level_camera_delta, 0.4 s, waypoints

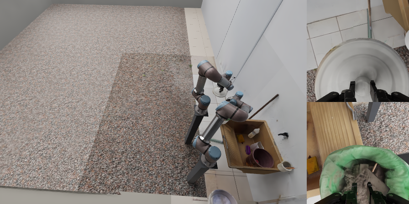R 923 1596 1061, -4 99 -10, -95 -1 32, 20. L 885 1549 1366, 0 100 0, -33 0 -95, 29. Camera 2095, 0 80 61, 100 0 0

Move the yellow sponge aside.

R613484429500499500518 L500500500500500500471
